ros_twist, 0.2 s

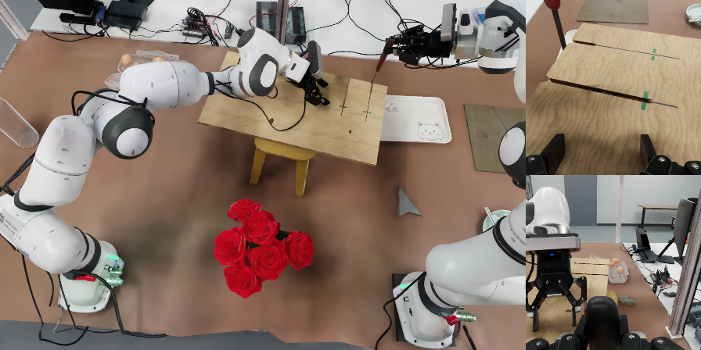R 653 -335 407, 18 93 -31, 98 -17 7, 31. L 575 -171 257, 7 -74 -67, -100 -9 0, 71. Camera -206 -18 1196, 44 3 -90, 9 -100 2

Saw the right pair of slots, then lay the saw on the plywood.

right_twist: {linear: {x: -0.036, y: 0.006, z: 0.054}, angular: {x: -0.02, y: -0.09, z: 0.00}}
right_gripper: {position: 0.000}
left_twist: {linear: {x: 0.000, y: 0.000, z: 0.000}, angular: {x: 0.00, y: 0.00, z: 0.00}}
left_gripper: {position: 0.070}
